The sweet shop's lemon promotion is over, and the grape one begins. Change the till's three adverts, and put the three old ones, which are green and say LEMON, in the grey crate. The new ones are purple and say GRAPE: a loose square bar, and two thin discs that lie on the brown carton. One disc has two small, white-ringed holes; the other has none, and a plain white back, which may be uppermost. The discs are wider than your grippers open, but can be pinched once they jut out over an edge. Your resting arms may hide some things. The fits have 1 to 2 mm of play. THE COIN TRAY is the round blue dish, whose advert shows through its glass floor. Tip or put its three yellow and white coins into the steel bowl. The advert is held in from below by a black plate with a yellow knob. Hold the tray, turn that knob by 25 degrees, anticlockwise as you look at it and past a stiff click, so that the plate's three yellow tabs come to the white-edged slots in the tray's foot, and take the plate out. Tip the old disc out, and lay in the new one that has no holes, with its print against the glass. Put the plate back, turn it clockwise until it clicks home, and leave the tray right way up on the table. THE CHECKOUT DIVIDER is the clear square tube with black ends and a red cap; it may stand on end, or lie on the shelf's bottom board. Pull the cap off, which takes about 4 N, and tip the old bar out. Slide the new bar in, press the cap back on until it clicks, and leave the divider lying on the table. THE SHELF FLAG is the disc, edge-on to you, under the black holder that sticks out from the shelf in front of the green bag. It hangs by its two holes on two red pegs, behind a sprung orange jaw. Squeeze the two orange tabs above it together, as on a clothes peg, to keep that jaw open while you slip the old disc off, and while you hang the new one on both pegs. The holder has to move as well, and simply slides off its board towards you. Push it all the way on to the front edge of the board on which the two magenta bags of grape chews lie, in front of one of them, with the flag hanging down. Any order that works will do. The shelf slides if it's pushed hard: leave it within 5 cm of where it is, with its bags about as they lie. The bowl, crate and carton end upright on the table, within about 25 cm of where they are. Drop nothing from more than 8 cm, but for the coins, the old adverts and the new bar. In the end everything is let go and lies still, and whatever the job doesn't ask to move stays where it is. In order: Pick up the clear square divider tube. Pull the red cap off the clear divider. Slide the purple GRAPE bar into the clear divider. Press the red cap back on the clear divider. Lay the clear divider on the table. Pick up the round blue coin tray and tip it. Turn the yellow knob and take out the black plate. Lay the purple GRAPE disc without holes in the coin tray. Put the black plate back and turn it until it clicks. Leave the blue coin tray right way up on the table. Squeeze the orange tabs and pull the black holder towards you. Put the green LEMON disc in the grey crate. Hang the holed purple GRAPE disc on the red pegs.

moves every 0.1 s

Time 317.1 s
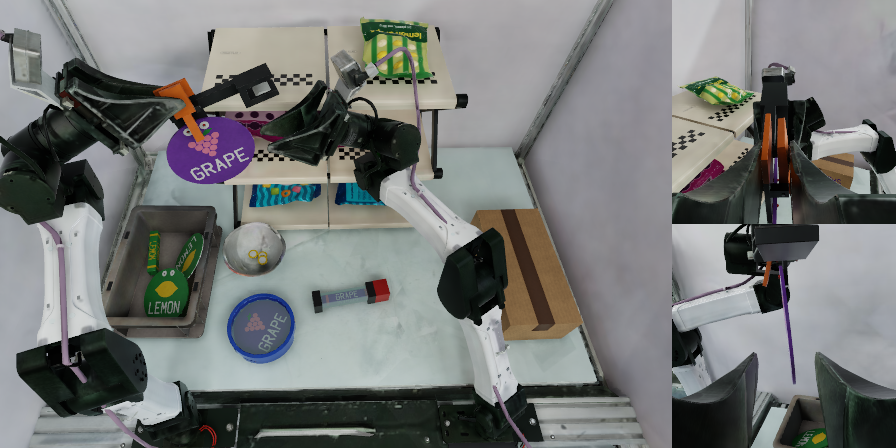C556 R474609364415454475465513593050 L448583353585462537537493407017

R538508508499510501517
R550492502502515503500
R543477490506514504500
R543462484511517507500 L500501500
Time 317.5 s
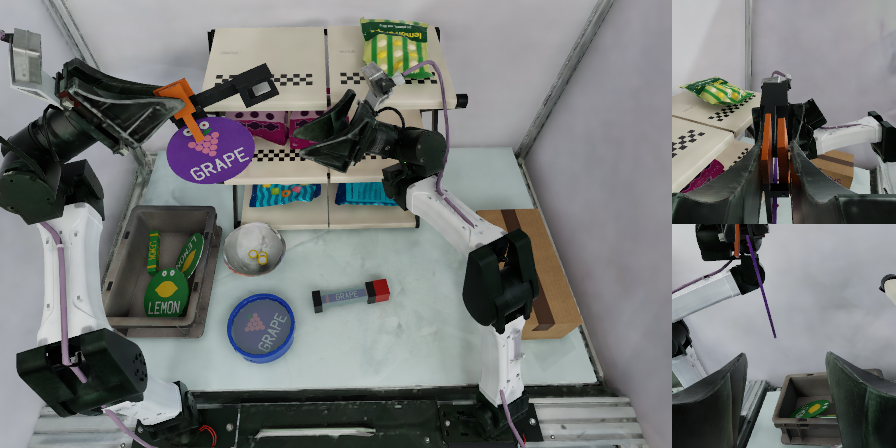C556 R487613369411456488477521595059 L448583353585462537537493407017

R542464489509520507500 L500502500500499500490
R533481498504519505500 L500503500
R535486507502521504500 L501505500500498500490
R539487512501523504500 L501507500499497500490
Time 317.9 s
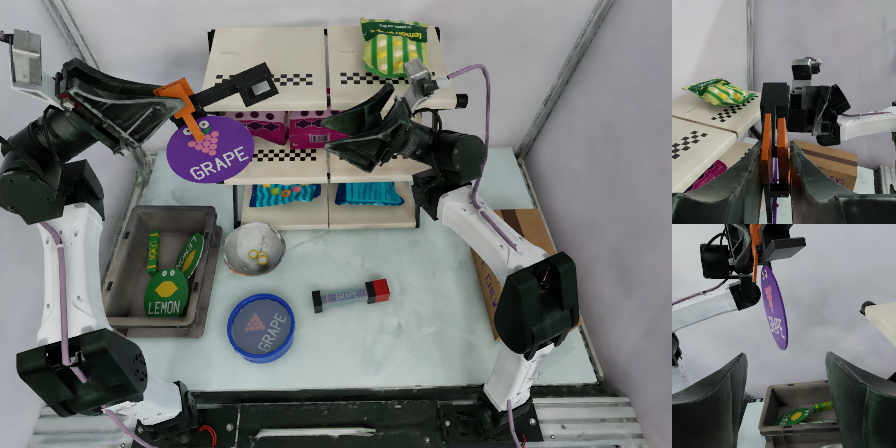C556 R498607366411454500492516598059 L448583354585462537538495408017

R532492512499520503500 L501508500498497500490
R536488509500522503500 L502511500497496500490
R539485507501523503500 L502514501497495500490
R534490507500520502500 L502514502496495500490
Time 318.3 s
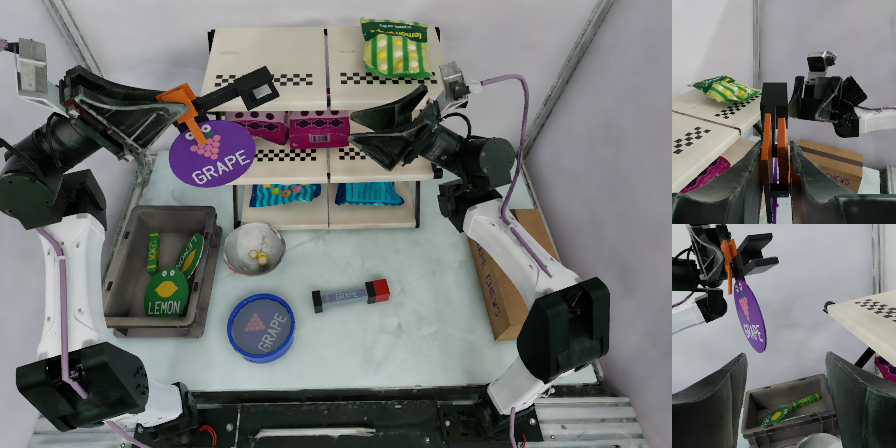C556 R509604368413453518510519598059 L448585353584463540541495409017

R538488509501522502500 L502517503496494501490
R540489510500523502500 L501519505496493501490
R533495510499520502500 L501520505496493500490
R538494510499522502500 L501524506496492501490
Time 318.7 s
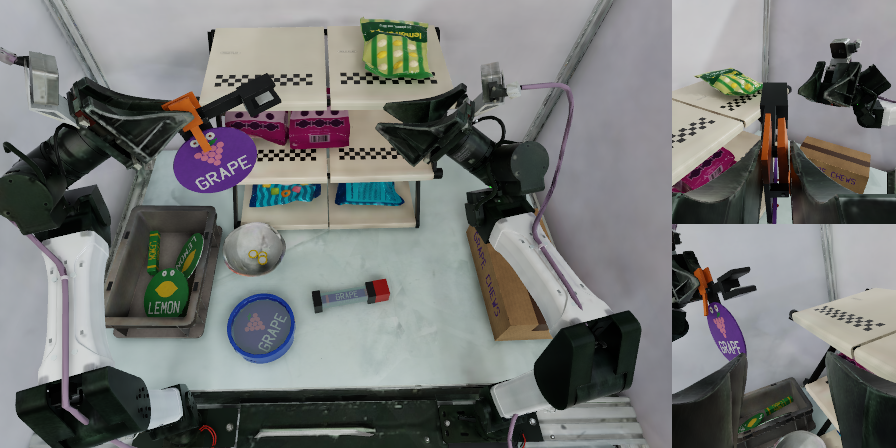C556 R520601370419452534528520594059 L449588353581464546547493412017

R540492509499522501500 L502527506496490501490
R534495509499520501500 L501526506496491502490
R537494509499520501500 L502530506496489502490
R535495509499520501500 L502534507496487503490
